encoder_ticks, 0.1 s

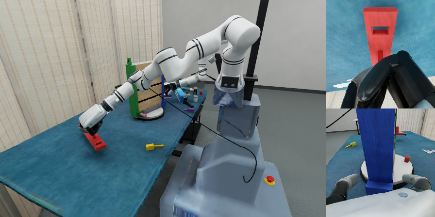R joints 56 -92 -26 -77 -47 75 55, 433 -171 99, 14 96 -25, 99 -16 -5, 79, tips -5 77 140, -13 144 153, -15 87 76, -34 79 72, -51 80 66. L joints -52 -94 -47 -54 -16 69 64, 537 422 94, 44 -25 -86, 48 88 -1, 9, tips 0 96 115, 21 111 146, 21 87 84, 37 78 73, 54 80 67. Camera 1 906 486, 34 -85 -40, -93 -37 -1
2687,1003,1758,1172,1514,2896,2679,79,-5,77,140,-13,144,153,-15,87,76,-34,79,72,-51,80,66,1457,978,1517,1437,1861,2832,2771,9,0,96,115,21,111,146,21,87,84,37,78,73,54,80,67

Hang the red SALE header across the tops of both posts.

2687,1003,1758,1172,1514,2896,2679,85,-5,77,140,-13,144,153,-15,87,76,-34,79,72,-51,80,66,1458,982,1516,1431,1862,2834,2770,0,0,96,115,21,110,146,21,87,84,37,78,72,54,80,67
